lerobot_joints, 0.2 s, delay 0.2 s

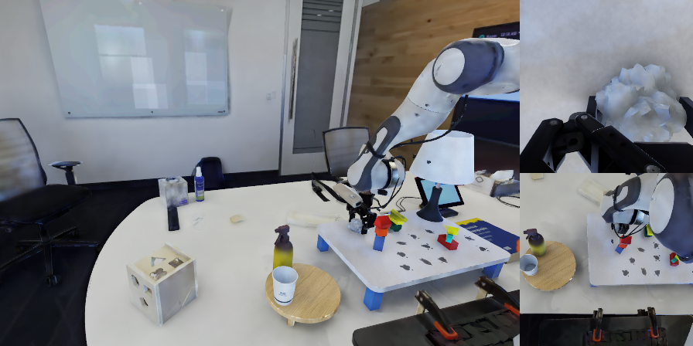R joints -1 47 -3 -109 1 159 85, 622 -41 109, 6 -1 -100, 100 0 6, 77. Camera -146 612 662, 90 -28 -34, -29 -96 3
{"j1.pos": -1.0, "j2.pos": 47.1, "j3.pos": -2.6, "j4.pos": -109.0, "j5.pos": 1.1, "j6.pos": 159.4, "j7.pos": 85.0, "grip.pos": 87}

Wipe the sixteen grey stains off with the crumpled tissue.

{"j1.pos": 0.6, "j2.pos": 46.6, "j3.pos": -2.4, "j4.pos": -110.3, "j5.pos": 2.0, "j6.pos": 159.3, "j7.pos": 86.8, "grip.pos": 42}
